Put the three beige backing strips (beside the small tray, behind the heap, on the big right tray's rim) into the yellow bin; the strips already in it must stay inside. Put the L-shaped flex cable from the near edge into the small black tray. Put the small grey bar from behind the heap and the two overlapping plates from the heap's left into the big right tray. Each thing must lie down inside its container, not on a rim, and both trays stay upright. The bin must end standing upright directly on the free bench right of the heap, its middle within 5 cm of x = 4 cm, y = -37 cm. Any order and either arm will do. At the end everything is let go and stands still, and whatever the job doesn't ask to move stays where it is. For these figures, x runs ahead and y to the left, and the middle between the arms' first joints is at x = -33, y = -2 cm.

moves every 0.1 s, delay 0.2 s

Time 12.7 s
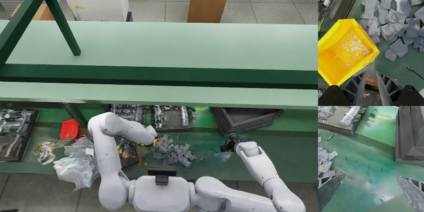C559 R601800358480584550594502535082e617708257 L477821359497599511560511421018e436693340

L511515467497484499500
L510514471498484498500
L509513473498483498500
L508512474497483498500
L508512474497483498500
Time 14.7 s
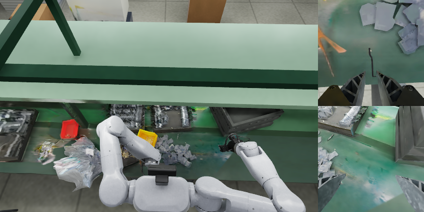C559 R601800358480584550594502535082e617708257 L487837325500600501600500492018e437715346

hold
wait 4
L501506500
L501513500
L501517499
L500517498
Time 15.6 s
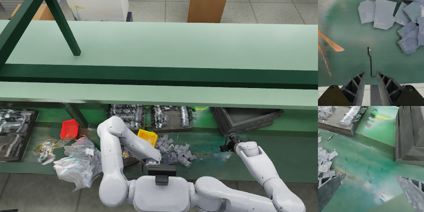C559 R601800358480584550594502535082e617708257 L488839324500600500600500492018e438717346

L500513499
L499510499
L499507500
L498505500
L499503500
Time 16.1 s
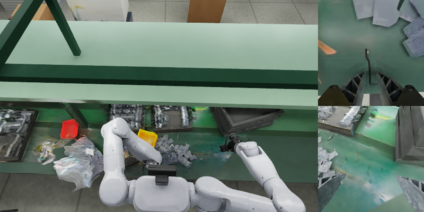C559 R601800358480584550594502535082e617708257 L488846324500600500600500492018e441721346

L499503500
L499502500500500500482
L499502500500500500481
L499501499500500500493
hold
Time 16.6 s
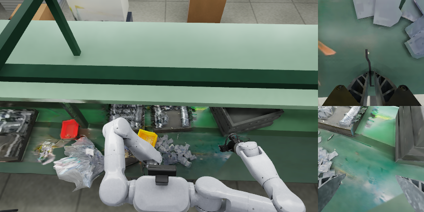C559 R601800358480584550594502535082e617708257 L488846324499600500600501492005e443721347

hold
hold
L499494499
L499487499
L499478501
L500472502e482484496
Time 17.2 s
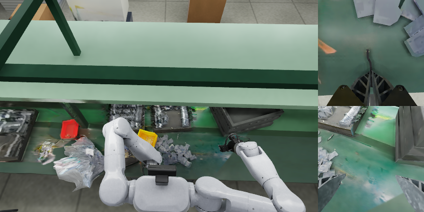C559 R601800358480584550594502535082e617708257 L488845324499600500600501493002e443720347

L500482502e485491497
L501494501
hold
hold
hold
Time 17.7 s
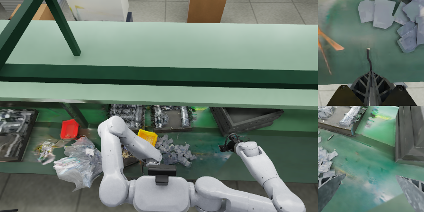C559 R601800358480584550594502535082e617708257 L488838324499600500600501493002e438715346

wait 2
L494499502500505499499
L488499504500510500499
L479499506500514501499
L476498508500518500499
L472498509500518501499
L472498509501518501499
L473498508501518501499
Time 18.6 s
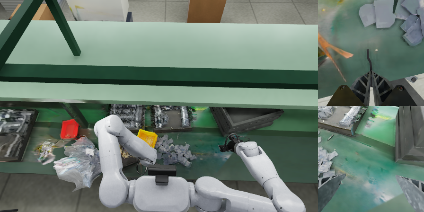C559 R601800358480584550594502535082e617708257 L480837326501600500595499468002e436709345

L472498508500518501499e503480496
L473499509500519501499e504481496
L472499510501519501499
L472499509500518501499
L472499509500518501499
